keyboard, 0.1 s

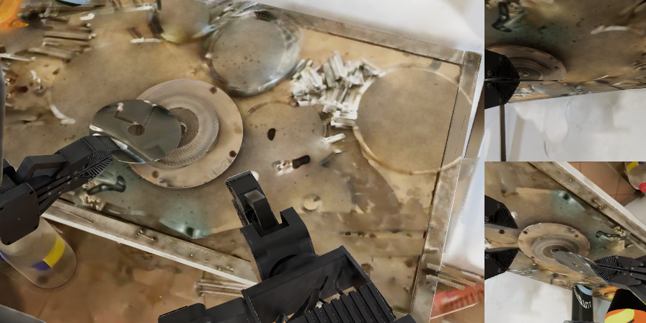R -31 603 242, -31 59 75, -23 -81 55, 23. L -202 628 314, 67 35 65, 25 -94 25, 2. Camera 700, -4 91 42, 100 5 0

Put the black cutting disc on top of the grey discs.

L> d12 f6 w4 e1 j1 x2
